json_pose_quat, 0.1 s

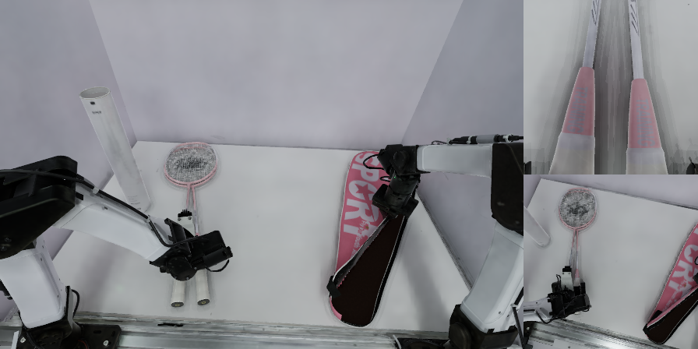R 352 -362 60, 11 -11 -99, 66 75 -1, 2. L 231 201 27, 65 20 -73, 24 -97 -4, 92. Camera -174 7 670, 75 1 -66, 3 -100 2
{"right": {"position": [0.352, -0.362, 0.060], "rotation": [0.072, 0.350, 0.934, -0.032], "gripper": 0.002}, "left": {"position": [0.231, 0.201, 0.027], "rotation": [0.065, -0.925, -0.107, -0.359], "gripper": 0.092}}

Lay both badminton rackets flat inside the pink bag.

{"right": {"rotation": [0.072, 0.350, 0.933, -0.032], "gripper": 0.000}, "left": {"position": [0.236, 0.198, 0.019], "rotation": [0.055, -0.919, -0.115, -0.372], "gripper": 0.093}}
